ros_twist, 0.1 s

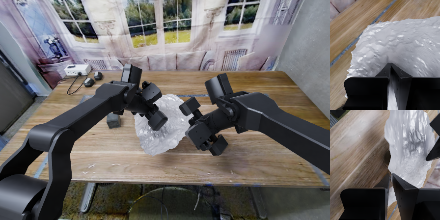R 425 -56 139, 35 42 -84, 61 58 54, 4. L 523 71 132, 47 -46 -76, -78 -61 -12, 0. Camera 111 25 572, 69 2 -73, 1 -100 -1

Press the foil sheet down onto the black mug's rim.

right_twist: {linear: {x: 0.002, y: 0.001, z: 0.011}, angular: {x: 0.00, y: 0.00, z: 0.00}}
right_gripper: {position: 0.000}
left_twist: {linear: {x: -0.006, y: 0.007, z: 0.047}, angular: {x: 0.03, y: 0.09, z: -0.02}}
left_gripper: {position: 0.000}
